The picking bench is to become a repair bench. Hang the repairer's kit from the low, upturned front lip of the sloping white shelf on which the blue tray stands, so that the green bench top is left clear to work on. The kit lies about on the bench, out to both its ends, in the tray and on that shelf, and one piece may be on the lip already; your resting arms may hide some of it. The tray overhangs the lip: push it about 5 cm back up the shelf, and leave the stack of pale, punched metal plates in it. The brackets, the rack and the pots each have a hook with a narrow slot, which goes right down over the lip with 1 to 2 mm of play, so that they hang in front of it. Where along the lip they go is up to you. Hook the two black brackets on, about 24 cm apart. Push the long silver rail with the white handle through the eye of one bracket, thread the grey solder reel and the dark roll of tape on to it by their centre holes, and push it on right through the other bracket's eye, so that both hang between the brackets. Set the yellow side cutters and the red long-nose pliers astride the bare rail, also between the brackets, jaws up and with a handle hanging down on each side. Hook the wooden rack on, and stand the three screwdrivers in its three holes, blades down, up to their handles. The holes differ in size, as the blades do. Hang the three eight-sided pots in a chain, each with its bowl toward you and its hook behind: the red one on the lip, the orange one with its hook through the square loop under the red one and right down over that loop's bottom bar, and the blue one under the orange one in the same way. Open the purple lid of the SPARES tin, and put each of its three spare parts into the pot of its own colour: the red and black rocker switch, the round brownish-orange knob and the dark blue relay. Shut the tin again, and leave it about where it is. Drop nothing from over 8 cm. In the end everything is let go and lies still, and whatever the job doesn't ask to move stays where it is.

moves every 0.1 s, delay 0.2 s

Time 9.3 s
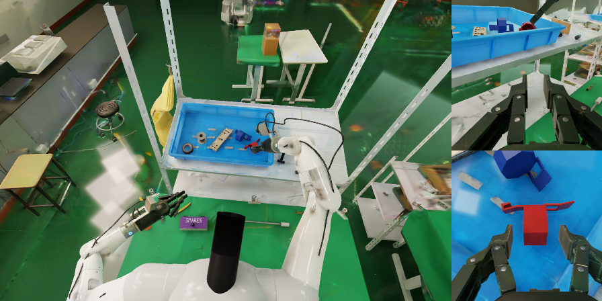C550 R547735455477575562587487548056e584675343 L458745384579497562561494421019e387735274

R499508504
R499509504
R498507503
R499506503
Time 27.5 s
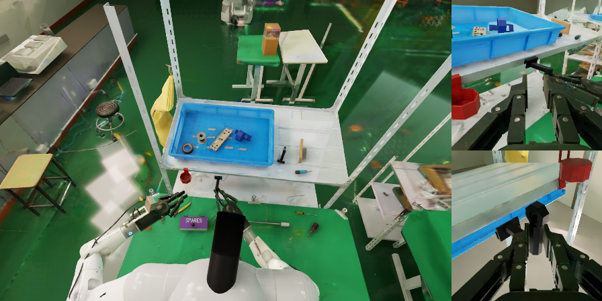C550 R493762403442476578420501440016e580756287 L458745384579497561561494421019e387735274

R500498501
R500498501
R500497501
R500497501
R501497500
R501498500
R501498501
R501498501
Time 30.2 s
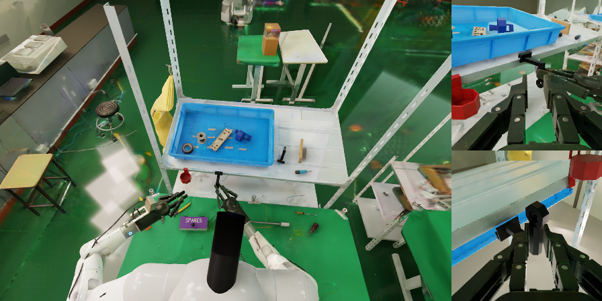C550 R493761409442476578420501441016e579756291 L458745384579497561561494421019e387735274

R499502504
R499505502
R499506502
R499507502
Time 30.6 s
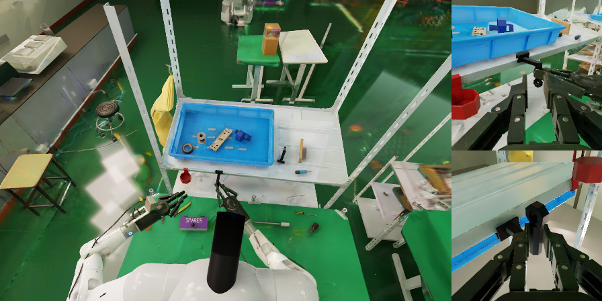C550 R494761411442476578420501440016e579756293 L458745384579497561561494421019e387735274

R500507501
R500506501
R500504501
R499502500
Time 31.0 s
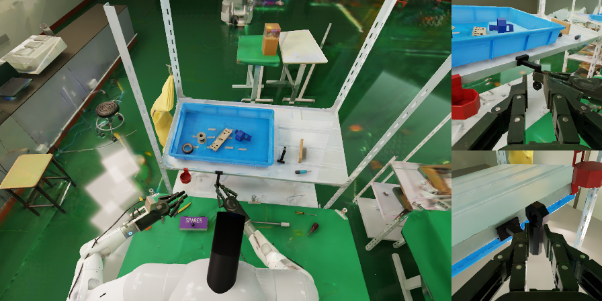C550 R494764411442476578420501441016e577756295 L458745384579497561561494421019e387735274

Re500498505
Re500498505
hold
hold
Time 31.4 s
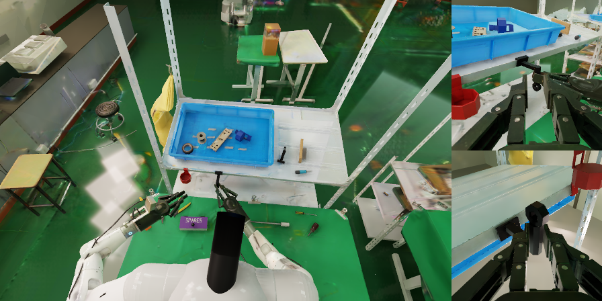C550 R493764411442476578420501440016e577756296 L458745384579497561561494421019e387735274

hold
R500501500500500500514
R500501500500500500513
R500501500500500500511
R499503500
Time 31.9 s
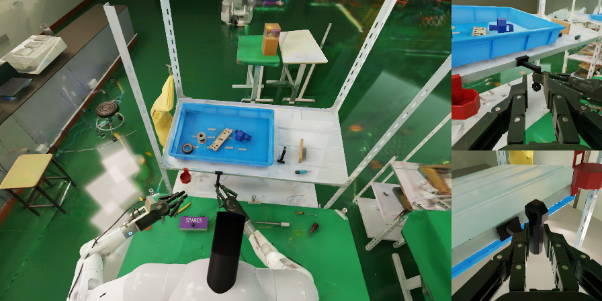C550 R494764411442475578420501441025e577756296 L458745384579497561561494421019e387735274

R499503500
R498502499
R498502499
R500503496
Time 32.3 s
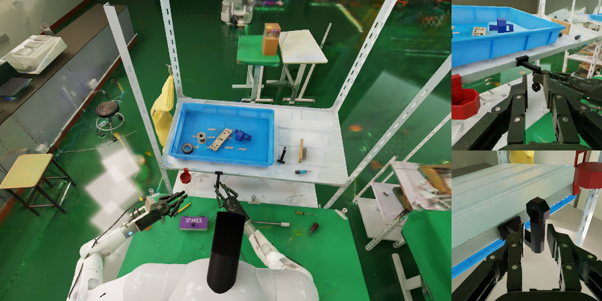C550 R494764412442475578420501441028e577756296 L458745384579497561561494421019e387735274

R503504494
R509504486
R514504479
R519502477503500495506
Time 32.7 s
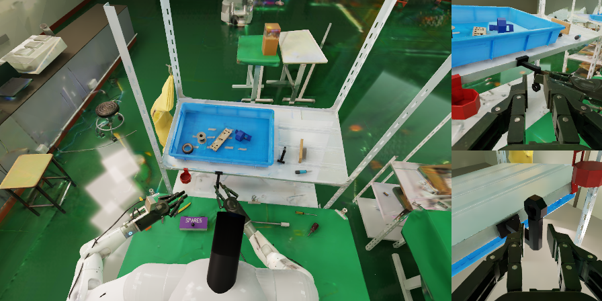C550 R495763409442475577420501440028e579755294 L458745384579497561561494421019e387735274

R521498478507500491506
R521490485515499482511
R520486491522498474508
R522479497527498470506
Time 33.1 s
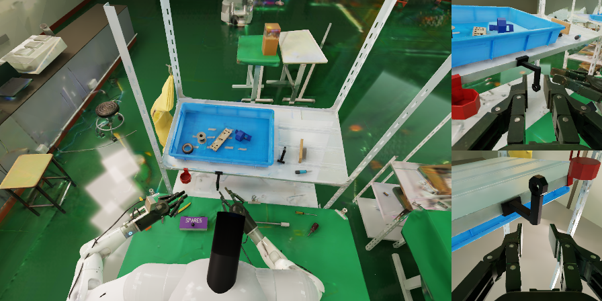C550 R503762400438475574422520441035e588751290 L458745384579497561561494421019e387735274

R520479498528497469500
R520479498529497468500
R521479498529497468500
R521480499529497469500
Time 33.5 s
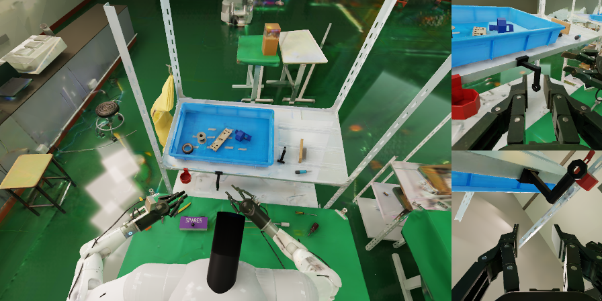C550 R512752400425479563445572458040e601741294 L458745384579497561561494421019e387735274

R522480500530496469500
R522484503530496468500
R523487507530497468500
R523491510529497468500
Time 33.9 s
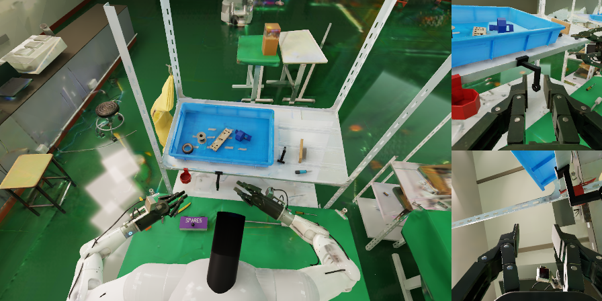C550 R521743400415492552487599494041e612726298 L458745384579497561561494421019e387735274

R523492512528497468500
R523493513528496467500
R524494514528495467500
R524494514527493467500
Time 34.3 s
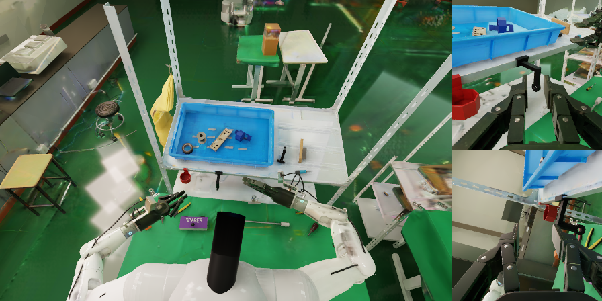C550 R530737404413513548533588535041e618712302 L458745384579497561561494421019e387735274

R524494514526492466500
R525493515526491466500
R525493514526490466500
R524494514524489466500
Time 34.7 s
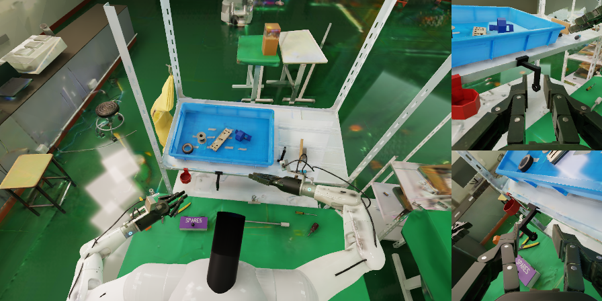C550 R539732409420537547560543567041e619699307 L458745384579497561561494421019e387735274

R524493514523488466500
R524492515522486465500
R524492515521485465500
R523491515519484465500
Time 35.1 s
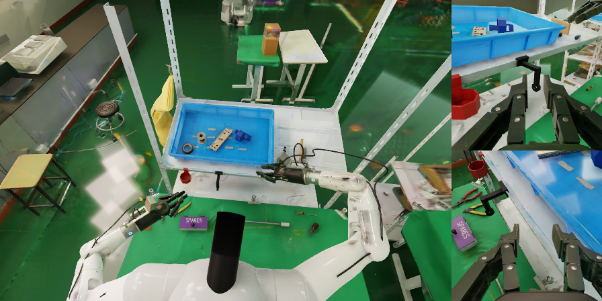C550 R549729414435558550553487584041e617687312 L458745384579497561561494421019e387735274

R524492514517484464500
R524492516516483464500
R525494518515482464500
R524497522513482463500
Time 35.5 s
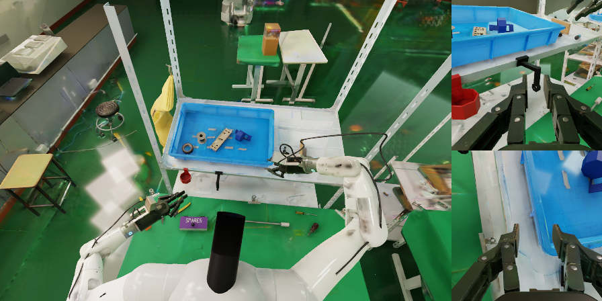C550 R557725419458574553513447584041e611675320 L458745384579497561561494421019e387735274

R524500526512482463500
R523502528510481463500
R524503528509481463500e477480513
R523503529507480463500e476481513
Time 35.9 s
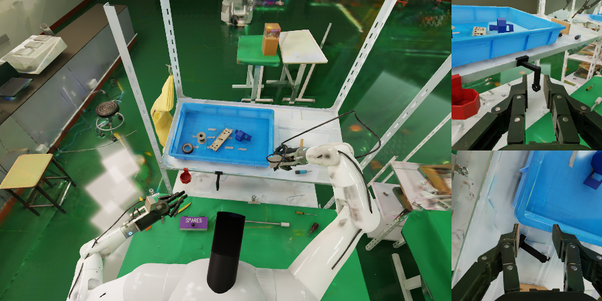C550 R567726427485581557458443571041e603666327 L458745384579497561561494421019e387735274

R524503529505480462500
R522502528504481464500
R520501526503481466500
R515502519501487475500
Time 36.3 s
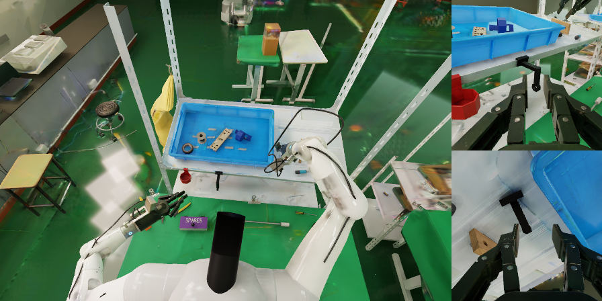C550 R577728438511578561416474548041e594661332 L458745384579497561561494421019e387735274

R509502514501491484500
R504500508501495492500
R502500503
hold
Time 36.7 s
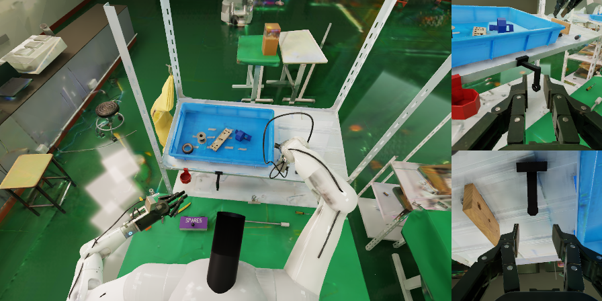C550 R582729443522574564406497535041e589660335 L458745384579497561561494421019e387735274

hold
hold
hold
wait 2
R501506503
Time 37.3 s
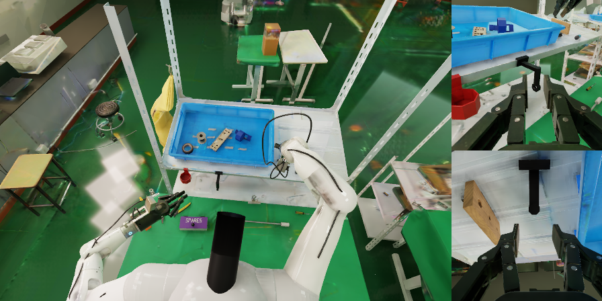C550 R582728443522573564406497535041e589661336 L458745384579497561561494421019e387735274

R503512506
R504517508
R504517508
R503516507
R502509504
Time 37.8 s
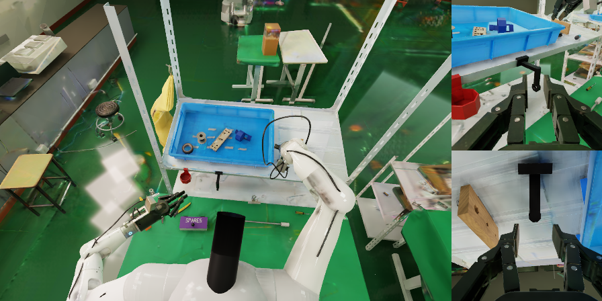C550 R584734446522573564406497535041e589664337 L458745384579497561561494421019e387735274

R501507504
R501507504
R501508503
R501507503
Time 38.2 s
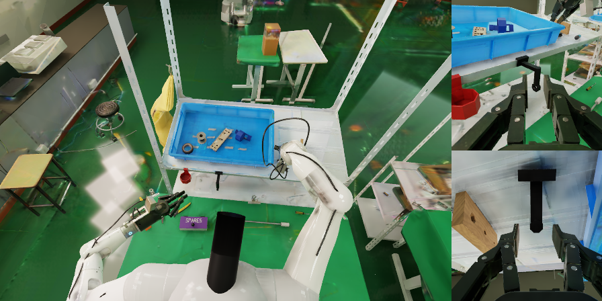C550 R584738448522573564406497535041e589666338 L458745384579497561561494421019e387735274

R501506503
R501506503
R501506503
R501505502
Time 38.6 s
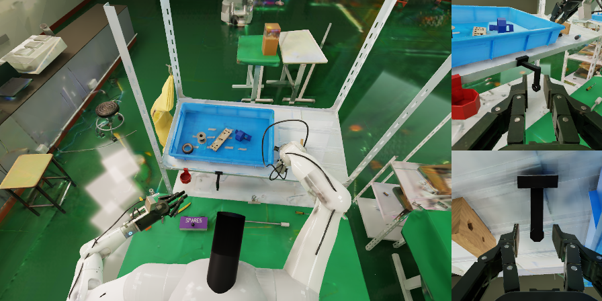C550 R585741449522573564406497535041e589668338 L458745384579497561561494421019e387735274

R500502501499500500460
R500500501499500500460
R498500500500500500472
R499500499500500500485
